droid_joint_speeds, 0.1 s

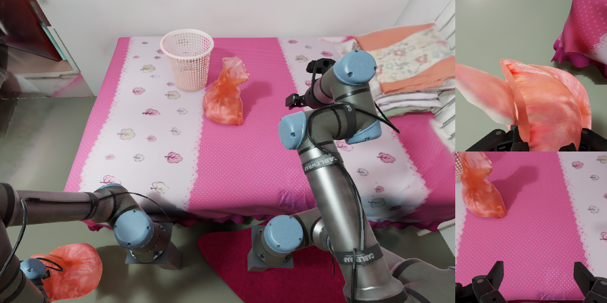R joints -73 -53 -111 -78 83 16, 371 -311 969, 50 1 -87, -2 -100 -2, 88. L joints 47 -119 -132 -29 65 115, -111 693 454, 43 19 -88, 40 -91 1, 25. Camera -195 -45 1527, 56 -1 -83, 2 -100 3

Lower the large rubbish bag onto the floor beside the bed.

[0.00, 0.00, 0.00, 0.00, 0.00, 0.00, 0.00, 0.00, -0.87, 0.05, 0.89, -0.02, 0.01, 1.00]
